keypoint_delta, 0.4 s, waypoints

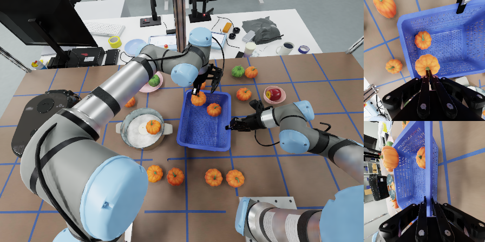R 206 701 287, -66 74 10, 74 67 -11, 14. L 48 623 451, 0 100 0, -31 0 -95, 4. Camera 806, -4 90 43, 100 5 0

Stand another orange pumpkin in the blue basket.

R500500500510509498490491502 L500553500501500503498500495
